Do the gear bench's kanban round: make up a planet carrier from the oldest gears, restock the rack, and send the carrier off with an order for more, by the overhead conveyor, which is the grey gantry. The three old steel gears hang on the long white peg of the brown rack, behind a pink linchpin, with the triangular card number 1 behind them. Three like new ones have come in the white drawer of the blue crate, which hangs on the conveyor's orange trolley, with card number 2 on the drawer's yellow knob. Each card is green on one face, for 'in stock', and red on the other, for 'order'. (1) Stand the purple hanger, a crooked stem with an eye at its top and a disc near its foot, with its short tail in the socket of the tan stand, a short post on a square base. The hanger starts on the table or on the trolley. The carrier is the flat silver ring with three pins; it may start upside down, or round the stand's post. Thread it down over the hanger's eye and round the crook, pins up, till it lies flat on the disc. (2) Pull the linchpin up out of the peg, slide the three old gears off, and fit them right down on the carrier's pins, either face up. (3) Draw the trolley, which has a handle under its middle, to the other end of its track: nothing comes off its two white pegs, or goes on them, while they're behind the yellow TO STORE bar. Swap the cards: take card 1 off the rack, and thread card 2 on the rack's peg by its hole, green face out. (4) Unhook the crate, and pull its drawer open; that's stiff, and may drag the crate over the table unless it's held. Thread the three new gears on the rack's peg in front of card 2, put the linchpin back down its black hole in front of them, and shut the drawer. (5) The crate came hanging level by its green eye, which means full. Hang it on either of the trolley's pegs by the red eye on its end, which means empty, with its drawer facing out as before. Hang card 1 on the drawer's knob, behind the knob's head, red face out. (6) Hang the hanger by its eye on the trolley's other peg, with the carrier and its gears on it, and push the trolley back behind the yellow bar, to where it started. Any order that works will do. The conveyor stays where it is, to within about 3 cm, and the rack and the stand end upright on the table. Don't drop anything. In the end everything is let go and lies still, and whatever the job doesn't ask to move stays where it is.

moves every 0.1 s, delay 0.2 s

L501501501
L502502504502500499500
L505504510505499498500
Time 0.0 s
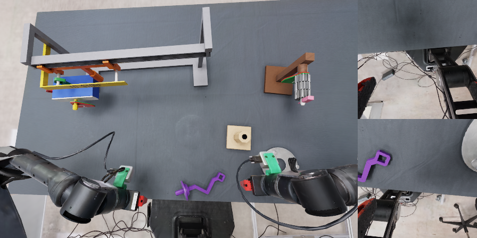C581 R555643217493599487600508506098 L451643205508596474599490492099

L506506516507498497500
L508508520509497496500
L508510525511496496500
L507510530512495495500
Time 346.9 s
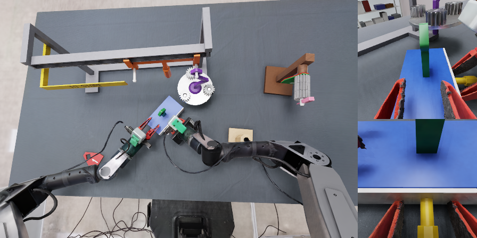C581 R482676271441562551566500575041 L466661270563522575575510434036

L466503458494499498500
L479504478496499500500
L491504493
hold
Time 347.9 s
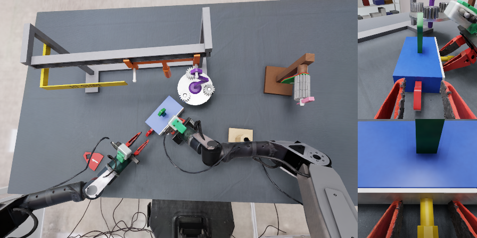C581 R482676271441562552566500575045 L456661256563524574575502434036

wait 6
R500500500501499499500
R501498499503497497500
R501496498506494495500
R501493496508491493500
R502490496510489491500
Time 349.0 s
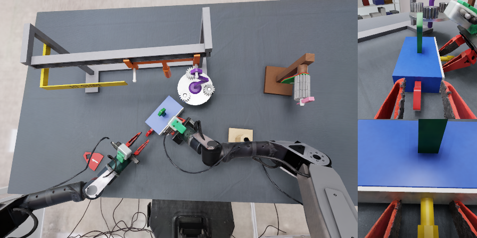C581 R482675271440562551562495578045 L456661256563524574575502434036

R503488496513487490500
R505487496514485488500
R506486496515484487500
R506485496516484486500
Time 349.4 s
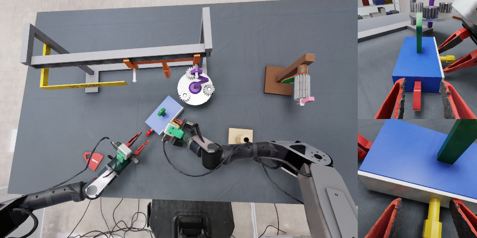C581 R482671268439561550543473586045 L456661256563524574575502434036

R506485495517483486500
R506485494517483486500
R507485495516483486500
R507486495515484487500
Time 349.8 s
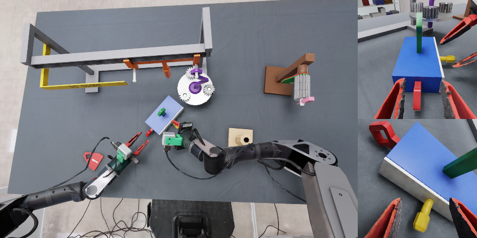C581 R483665265439561550513445583045 L456661256563524574575502434036

R507486496515485488500
R507488495514486488500
R506490495512488490500
R505491497509490492500
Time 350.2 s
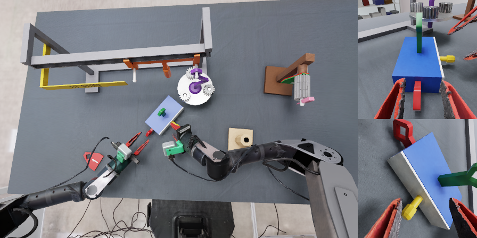C581 R485660263438562549484429569045 L456661256563524574575502434036

R505494498507493494500
R504496500505496496500
R503499501502499498500
R503500501
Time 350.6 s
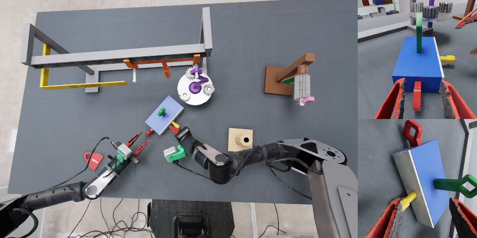C581 R486657261438562548471425559045 L456661256563524574575502434036

R503500501
R502500501
R502500501
R502500501
hold
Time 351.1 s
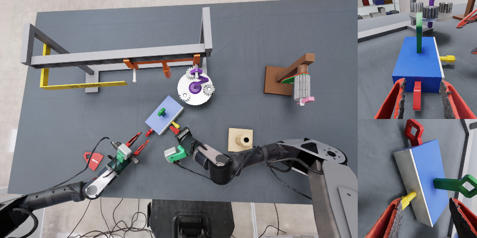C581 R486657261438562549471425559045 L456661256563524574575502434036

hold
R500499501501499499500
R499499501502498498500
R499499502504496497500
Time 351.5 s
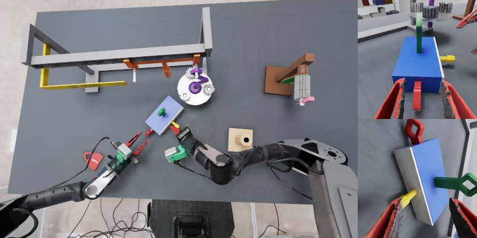C581 R486657261439562549470424558045 L456661256563524574575502434036

R498500503506494496500
R497501504507492494500
R496501504509491493500
R495500505510490492500
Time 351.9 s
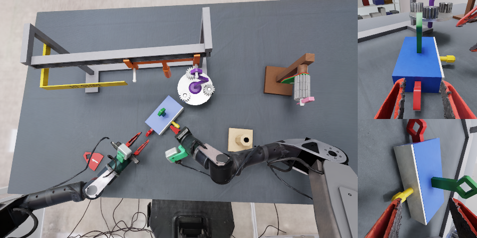C581 R486657262439562549460422548045 L456661256563524574575502434036

R494500504511488492500
R493499506513486491500
R494500506514486489500
R493500506515486489500
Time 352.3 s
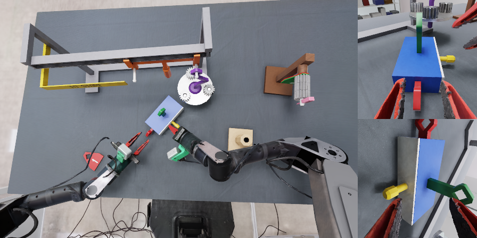C581 R486657265439561550443422526045 L456661256563524574575502434036

R491499506515485489500
R492500506515484488500
R492499507516484488500
R492499507516484488500
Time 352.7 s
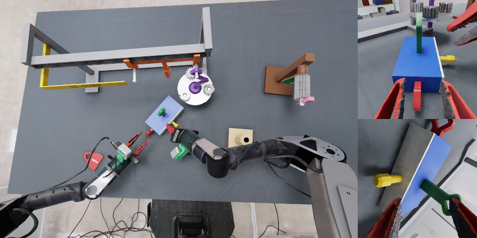C581 R484657268439561550427432494045 L456661256563524574575502434036

R492499506516484488500
R492499506515485488500
R492500506515485489500
R491499506515485489500
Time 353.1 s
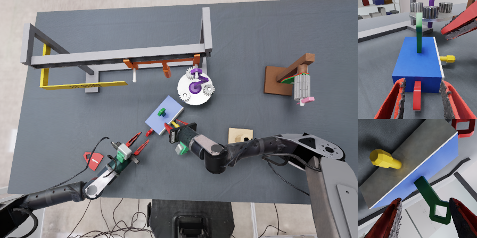C581 R482657271439561551421452462045 L456661256563524574575502434036

R493500505514486489500
R492499504513487490500
R493499504512488491500
R493499504511489492500
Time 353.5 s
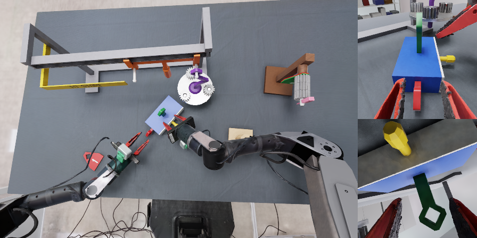C581 R481656273439560551425476438045 L456661256563524574575502434036

R494500503509490493500
R494500502508492494500
R495500502506494495500
R495500501504495497500
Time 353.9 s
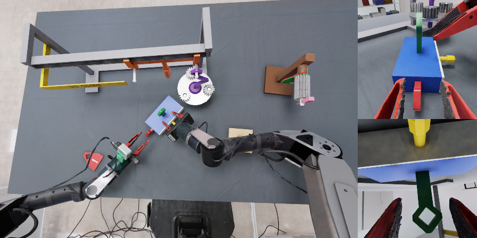C581 R479656275438559552433495426045 L456661256563524574575502434036

R496500501503497498500
R497500499
R497500499
R497500499
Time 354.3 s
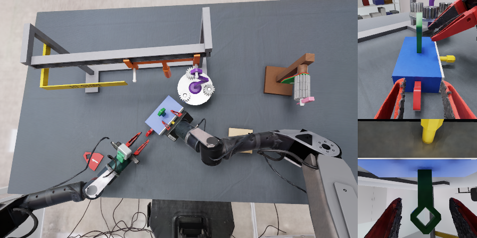C581 R479656275438559552436500423045 L456661256563524574575502434036

R497500499
R498501499
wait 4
R493506506499501499500
R481516518498503497500
R476517519498503496500
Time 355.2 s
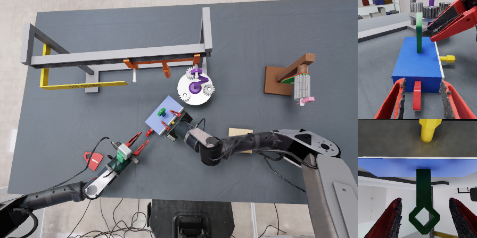C581 R478657277439560552436501423045 L456661256563524574575502434036

R480505508
R489497499
R496497499
hold
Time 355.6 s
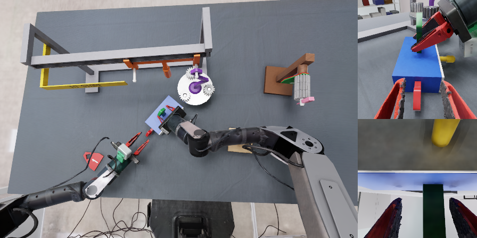C581 R472662281443563553434502425045 L456661256563524574575502434036

hold
R500499500500500501460
R500499500500500501460
R501500500500500500474
